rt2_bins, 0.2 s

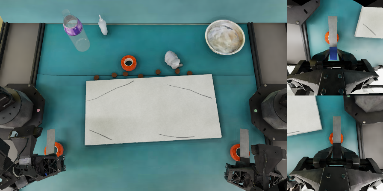R -177 -317 37, 43 -9 -90, -13 -99 4, 25. L -176 312 56, 15 -4 -99, 14 -99 6, 27. Camera -172 3 792, 29 1 -96, 0 -100 -1

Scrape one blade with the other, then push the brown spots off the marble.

0 128 128 128 128 128 128 255 128 128 128 128 128 128 255
